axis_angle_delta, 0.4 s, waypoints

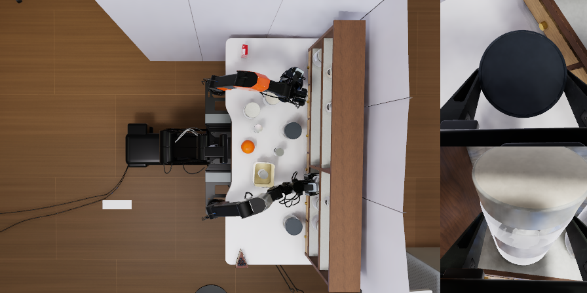R 528 -163 135, 96 10 -25, 10 -99 0, 79. L 386 366 97, 35 61 -71, 87 -49 0, 84. Camera 10 55 2001, 1 -3 -100, 100 2 1

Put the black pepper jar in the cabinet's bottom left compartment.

right position: 0.2 -0.3 -0.4; rotation: -0.82 0.55 -0.17 0.6; gripper: 6.4
left position: 0.0 0.1 -0.2; rotation: 0.63 0.66 0.40 0.7; gripper: 7.1
